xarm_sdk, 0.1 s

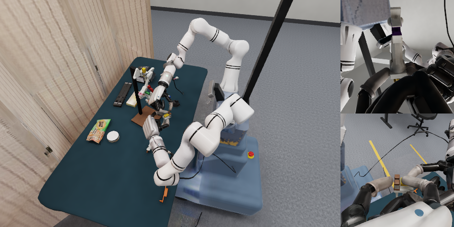R 283 211 366, -71 53 -47, 52 84 15, 14, tips 14 96 114, 4 115 148, -8 77 94, -25 82 78, -43 76 77. L 294 235 343, -52 -85 4, 84 -51 15, 25, tips 18 96 115, 44 118 141, 34 76 79, 51 74 70, 61 81 51. Camera 133 785 1053, 15 -63 -76, -97 -24 0
right.set_servo_cartesian([282.6, 210.7, 365.6, 162.3, -60.6, 163.6])
right.set_gripper_position(118)
right.move_thumb(14.2, 96.5, 113.8)
right.move_index(4.5, 114.5, 148.2)
right.move_middle(-8.0, 77.4, 93.8)
right.move_ring(-24.7, 81.6, 77.5)
right.move_little(-43.2, 75.6, 77.1)
left.set_servo_cartesian([294.3, 235.1, 342.5, 76.0, 80.8, -45.5])
left.set_gripper_position(209)
left.move_thumb(18.2, 95.5, 115.3)
left.move_index(44.3, 117.8, 141.4)
left.move_middle(34.2, 75.6, 78.7)
left.move_ring(50.9, 74.4, 69.8)
left.move_little(60.8, 80.5, 51.3)

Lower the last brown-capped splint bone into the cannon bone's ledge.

right.set_servo_cartesian([286.7, 208.1, 368.4, 162.0, -60.5, 163.9])
right.set_gripper_position(184)
right.move_thumb(14.2, 96.6, 113.3)
right.move_index(4.5, 114.0, 148.0)
right.move_little(-43.2, 75.6, 77.0)
left.set_servo_cartesian([294.7, 235.2, 342.3, 76.1, 80.9, -45.2])
left.set_gripper_position(0)
left.move_thumb(18.3, 95.4, 115.5)
left.move_index(44.3, 117.4, 141.3)
left.move_middle(34.2, 75.6, 78.6)
